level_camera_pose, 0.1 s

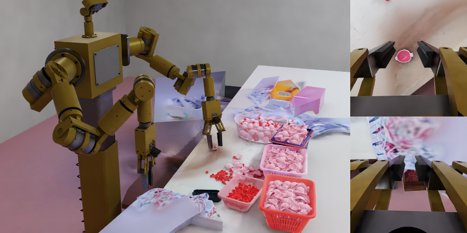R -100 738 1316, 1 100 0, -38 0 -93, 20. L 199 828 1858, 12 97 -21, -88 0 -48, 45. Camera 862, 0 34 94, 100 0 0
R475685579501600500462500407020 L550707714512597479412500452045

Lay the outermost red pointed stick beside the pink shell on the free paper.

L550703714512597479412500452046
